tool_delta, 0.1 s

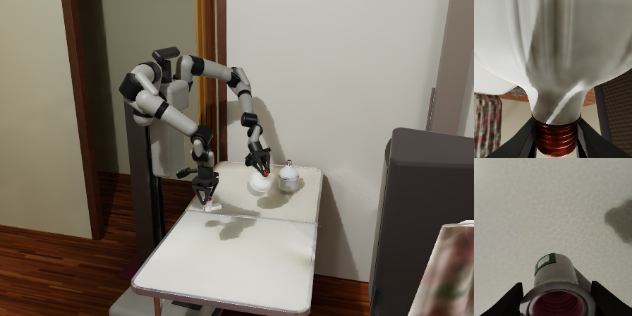R -113 691 1454, -1 100 1, 34 0 94, 46. L 121 690 1720, 36 74 -57, 87 -5 49, 25. Camera 914, 0 34 94, 100 0 0

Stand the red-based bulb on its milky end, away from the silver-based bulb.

R500500500500500500454 L489489508506493503475
